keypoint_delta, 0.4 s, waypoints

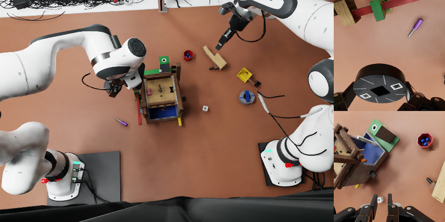R 236 898 659, -45 84 -30, 50 51 70, 22. L -261 926 471, -46 89 7, -10 2 -99, 81. Camera 1171, -1 94 35, 100 1 0

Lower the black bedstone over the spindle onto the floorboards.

L582477497494496549499500468
